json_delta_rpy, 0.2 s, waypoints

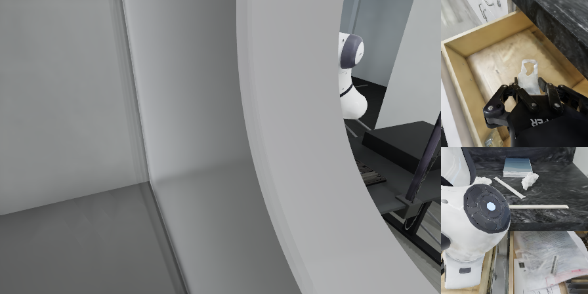R 443 275 -79, 30 50 -81, 87 -49 2, 58. Camera 842 876 685, -30 -82 -49, -94 35 0

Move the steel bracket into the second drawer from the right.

{"arm": {"position": {"x": 11.0, "y": 8.7, "z": -33.3}, "rotation": {"roll": -0.3, "pitch": -0.7, "yaw": 0.0}, "grip": 0.20}}
